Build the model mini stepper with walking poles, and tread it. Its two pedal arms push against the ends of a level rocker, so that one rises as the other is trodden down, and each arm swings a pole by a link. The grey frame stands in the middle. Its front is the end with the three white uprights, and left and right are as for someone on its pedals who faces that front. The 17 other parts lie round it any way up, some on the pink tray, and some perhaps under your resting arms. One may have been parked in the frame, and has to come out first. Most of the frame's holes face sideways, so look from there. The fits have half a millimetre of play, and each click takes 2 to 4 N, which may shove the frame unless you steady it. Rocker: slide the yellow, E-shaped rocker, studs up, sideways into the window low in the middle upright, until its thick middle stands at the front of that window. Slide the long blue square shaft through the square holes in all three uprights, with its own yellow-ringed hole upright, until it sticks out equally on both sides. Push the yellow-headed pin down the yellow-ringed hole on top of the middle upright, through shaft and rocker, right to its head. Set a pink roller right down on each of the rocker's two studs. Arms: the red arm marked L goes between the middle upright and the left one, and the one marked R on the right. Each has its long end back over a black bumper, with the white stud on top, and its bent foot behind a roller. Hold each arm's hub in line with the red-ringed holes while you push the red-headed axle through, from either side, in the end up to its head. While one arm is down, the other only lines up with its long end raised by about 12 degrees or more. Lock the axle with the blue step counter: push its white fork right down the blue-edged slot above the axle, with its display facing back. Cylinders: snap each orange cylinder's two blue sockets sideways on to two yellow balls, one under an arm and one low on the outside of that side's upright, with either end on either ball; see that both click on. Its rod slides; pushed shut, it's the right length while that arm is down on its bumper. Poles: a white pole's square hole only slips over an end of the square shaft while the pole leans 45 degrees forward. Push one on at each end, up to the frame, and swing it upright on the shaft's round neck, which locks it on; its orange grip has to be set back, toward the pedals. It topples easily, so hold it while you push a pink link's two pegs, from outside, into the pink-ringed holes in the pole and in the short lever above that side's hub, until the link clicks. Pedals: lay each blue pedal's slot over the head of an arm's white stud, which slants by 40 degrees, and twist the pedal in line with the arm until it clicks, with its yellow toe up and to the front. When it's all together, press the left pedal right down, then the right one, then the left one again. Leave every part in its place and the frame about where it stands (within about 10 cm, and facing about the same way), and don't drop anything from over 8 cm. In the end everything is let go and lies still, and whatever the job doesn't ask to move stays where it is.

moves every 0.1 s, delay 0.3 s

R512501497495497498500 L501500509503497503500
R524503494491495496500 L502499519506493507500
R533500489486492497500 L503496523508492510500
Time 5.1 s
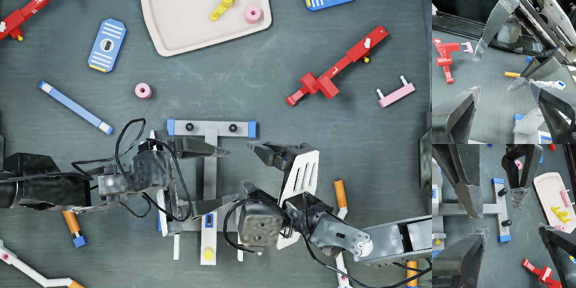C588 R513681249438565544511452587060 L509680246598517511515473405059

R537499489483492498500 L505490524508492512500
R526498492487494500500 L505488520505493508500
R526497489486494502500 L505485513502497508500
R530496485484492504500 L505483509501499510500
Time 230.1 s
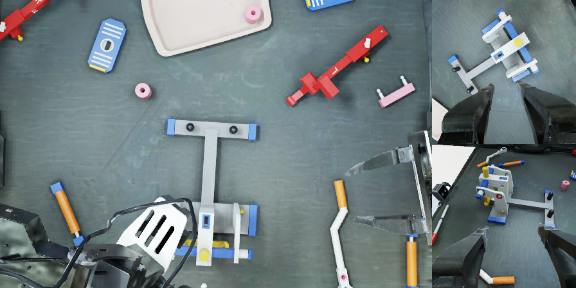C588 R550671237409537484482500598058 L488662225538592499449520416027

L468504518492492483500
L467509517491492483500
L466513515491493483500
L466518513490495484500
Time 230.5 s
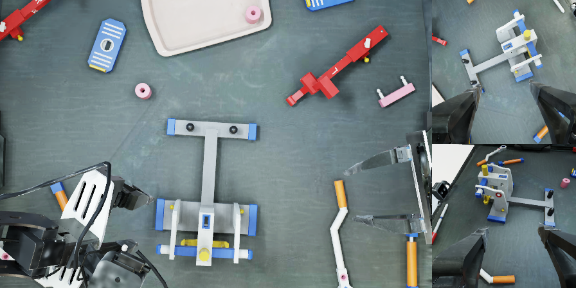C588 R550671238409538484483501598058 L477658232559581496465521409058

L466522511490496485500
L467529508489497486500
L467531506488498486500
L478526503493499492500
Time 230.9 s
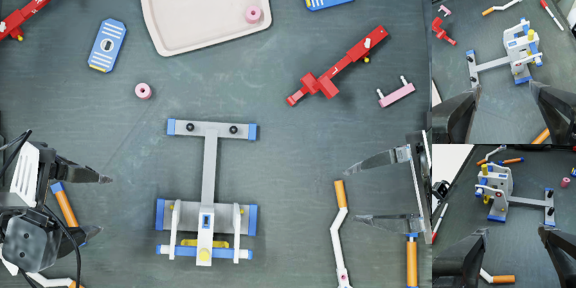C588 R550672238409538484483501599058 L464658237577563492478515404058

L486531509495496498500
L488536514496494501500
L499533522501492509500
L510527525506491517500
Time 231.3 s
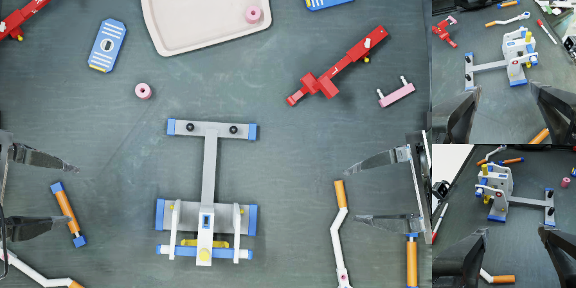C588 R550672238409538484483501598058 L454663240588547488484506402058

L518523526508491522500
L521520525508492523500
L520521527507493524483
L520521527506493524483
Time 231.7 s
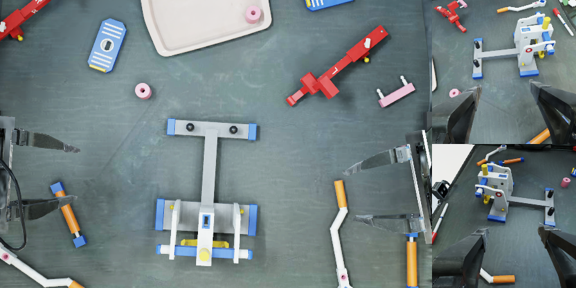C588 R550672238409538484483501598058 L454670247584554497493506400058

L518524528504493524490
L518525527503494524500
L517527528501495525500
L515529527500496525500
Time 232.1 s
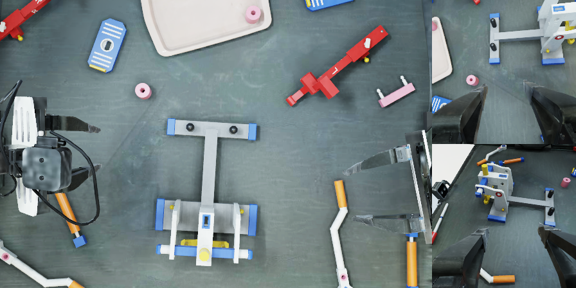C588 R550672238409538484483501598058 L460674257567573510500513401043

L512531528498496524500
L511532527497497524500
L509532526495497523500
L507531523494498521500
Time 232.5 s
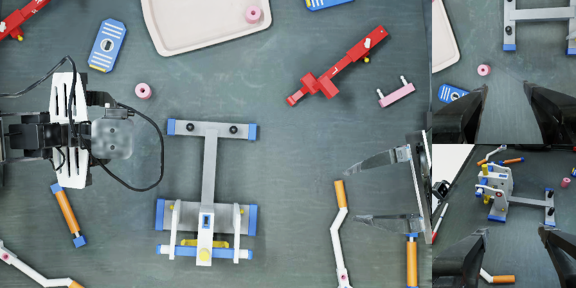C588 R550672238409538484482501598058 L466681266544589514501515401042

L505525518495498516500
L503522513495499513500
L502520510495500511500
L500519510496500510500
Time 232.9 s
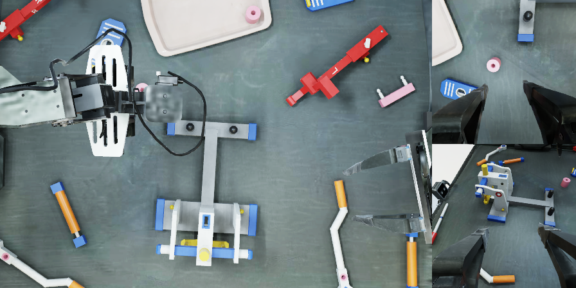C588 R550672238409538484483501598058 L469690275521597510501510401042

L501516509496499508500
L499513506497499506500
L500512504497500505500
L500512504498501505500
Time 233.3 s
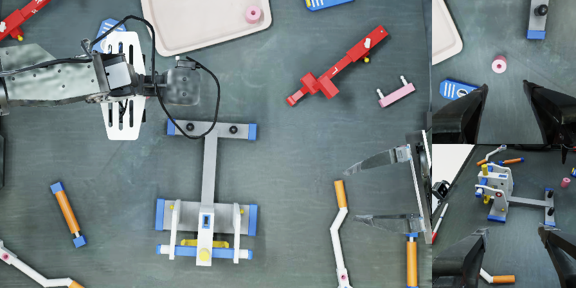C588 R550672238409538484483501598058 L470695279509599506501505400042

L499513504497500506500
L499513505497500506500
L499512504498500505500
L499509502499500503500
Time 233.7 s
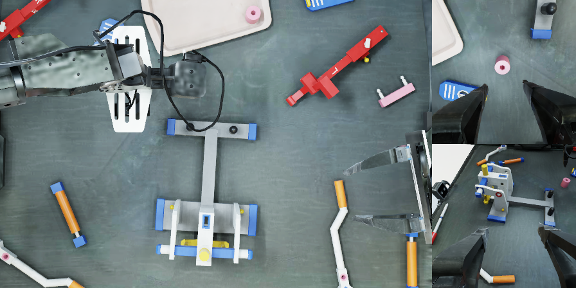C588 R550672238409538484483501598058 L471697281505600503501503400042

L499508501
L499507499
L498507500
L499506500
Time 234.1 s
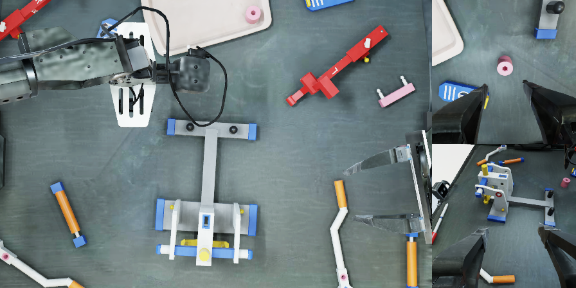C588 R550672238409538484483501598058 L471699282502600501502501400042

L499506500
L499505499
L499502500
hold
hold
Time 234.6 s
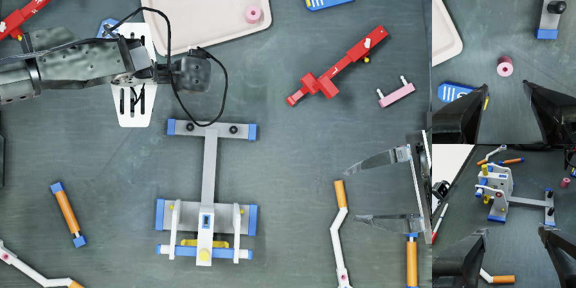C588 R550672238409538484483501598058 L471700282501600501502501400042

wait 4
L499512500
L499521500
L498521500
L497520499
L497518499499499501500
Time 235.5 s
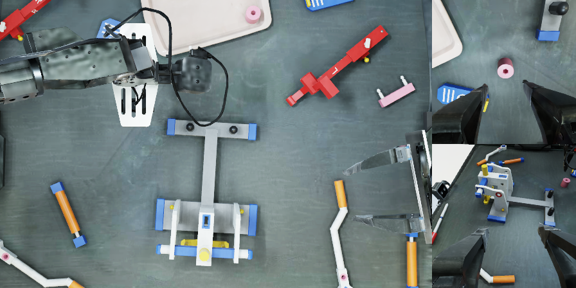C588 R550671238409538484483501598058 L471702283501600501502501400042

L496517499
L497515498
L497513498
L496512498
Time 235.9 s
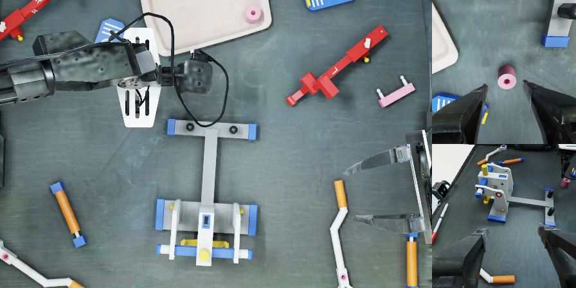C588 R550671238409538484483501598058 L471708283501600501502501400042

L497511498
L496511498
L497511498
L496508498
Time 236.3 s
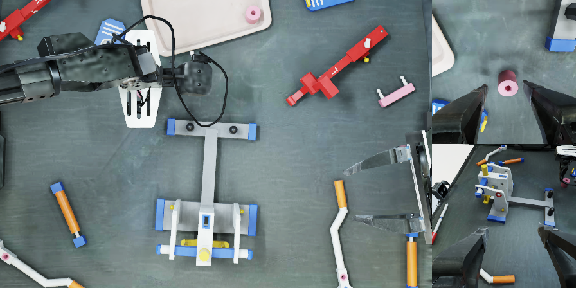C588 R550671238409538484483501598058 L471711283501600500502500400042

L497505498
L496503498
L496503498
L496503498
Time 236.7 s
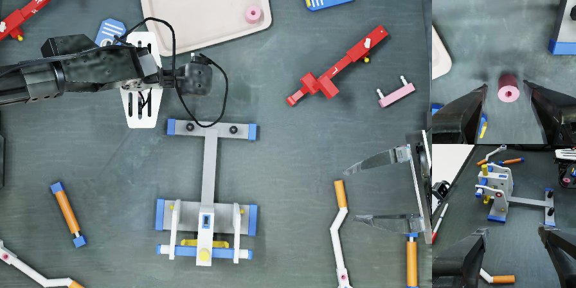C588 R550671238409538484483501598058 L471714283501600500502500400042

L497503498
L498502498499500500471
L499501499500500500471
L499501500500500500483
L499500500500500500489
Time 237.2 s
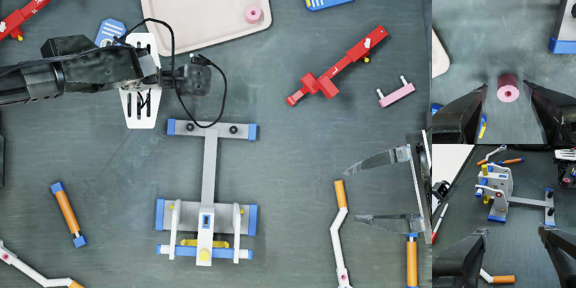C588 R550671238409538484483501598058 L471714283501600500502500400037

L499501500500500500489
L499501500500500501489
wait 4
R497487491498498495500 L500491500
R493474482496495490500 L500481500
R491466481498496485500 L504476499500499498490
R492464482500497482500 L510472499501498496490
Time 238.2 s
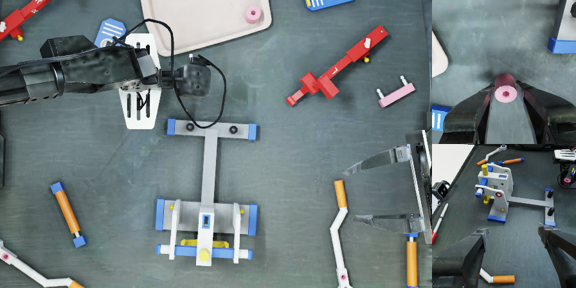C588 R550671237409539483482502598058 L470714282500600500502500400025

R495474489502498487500 L510478499501498496490
R494485495502503487500 L514481495501497495490
R492494497501507484500 L520481490501494494490
R489504497503509483500 L528477480500491493490
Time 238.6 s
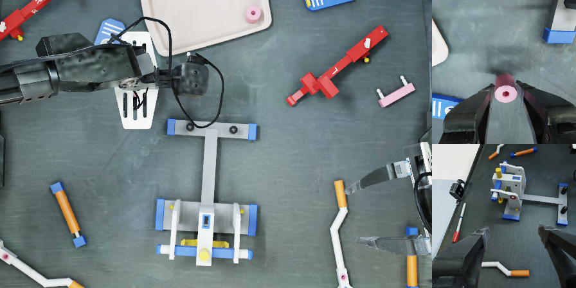C588 R547660231418553478480510597058 L469710282497600499504499400025

R487510498505510484500 L533475473499489493490
R490509499504507489500 L527479477500492494490
R490508500504507492483 L527479475499492493490
R489508501505509494483 L527479473498490493490
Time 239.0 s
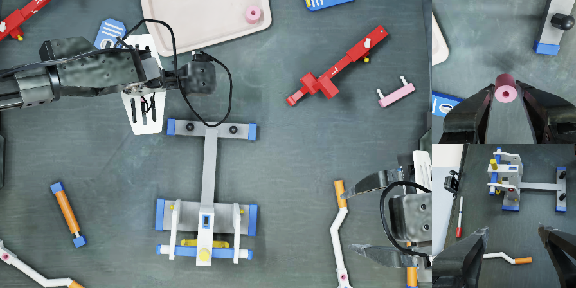C588 R544659230428568486492512599058 L473706278500600499514498401025

R488510499505510493490 L530476468498489493490
R486509498506510494500 L529475465497489493490
R485508500507511496500 L527476463497489494490
R485507500507512497500 L526477463496489494490
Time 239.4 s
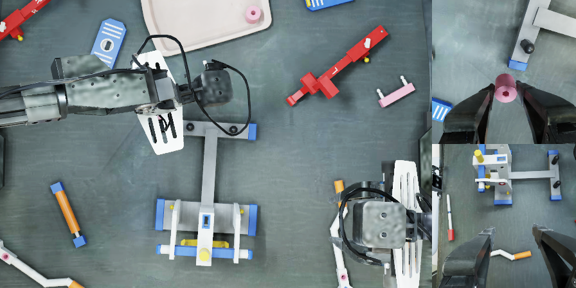C588 R540664230436577497505508600043 L481702270505600497527496404025

R484506499508512499500 L525477463496489494490
R483504498508512500500 L523476462496490495490
R483503497508511501500 L522476461496490495490
R483501496508510503500 L520477460495490495490
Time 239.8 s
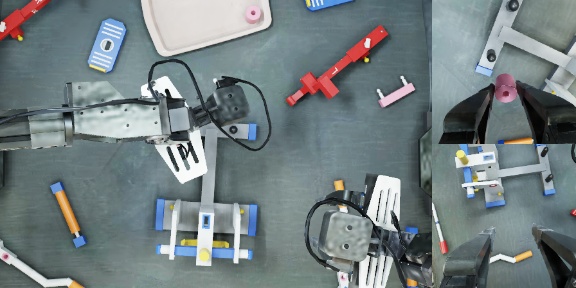C588 R535668229443581512520500598042 L488696259510599495542491410025

R483499496509510505500 L518476459494490495490
R483498495509510506500 L516476460494491495490
R484497494507509507500 L515475459494491496490
R484497495507508508500 L514475458494491496490
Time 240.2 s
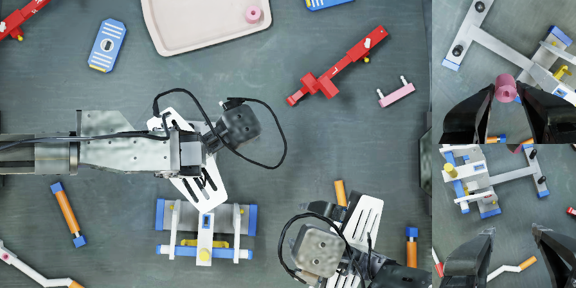C588 R529672228446579527534491593042 L494690246514599491555485418025

R486495495506506508500 L511476462495492496490
R486494493506506510500 L510475461494492496490
R485493491506507511500 L509475460493491497490
R488492492505505509500 L507479469495494497490
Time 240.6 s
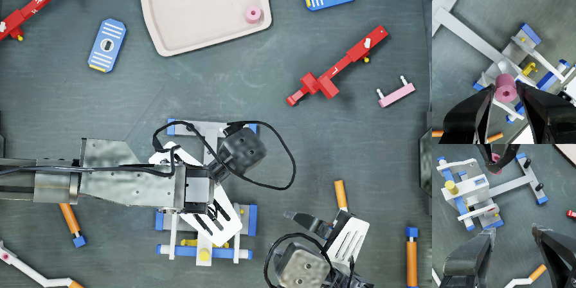C588 R524674225445573540545486588042 L498685234518598487565479427025

R487491490505505511500 L505481472496496497490
R485491488505506514500 L505481474496495497490
R483491483505506516500 L505484480497497497490
R485492483505504516500 L504488487498500497490
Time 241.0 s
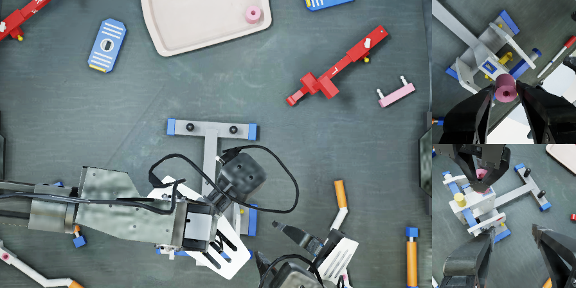C588 R519674222442566548553486583042 L499680223520597483573474436025

R489490488504502512500 L503489493499501497490
R492489490503501511500 L504490496
R492488491502502511500 L503491496
R493489490502502510500 L503491495
